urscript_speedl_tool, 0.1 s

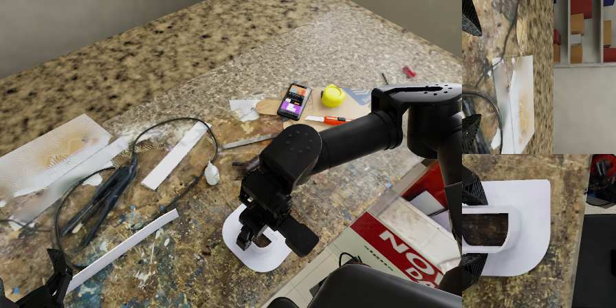R 63 729 237, 0 100 0, -71 0 -71, 54. L -445 629 154, -59 26 76, 79 1 61, 95. Camera 748, 0 83 56, 100 0 0

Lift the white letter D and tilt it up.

speedl(in_tool([0.010, 0.002, -0.043, 0.01, -0.03, 0.00]), a=5) # right
rq_move(150) # right
speedl(in_tool([0.000, 0.000, 0.000, 0.00, 0.00, 0.00]), a=5) # left
rq_move(0) # left
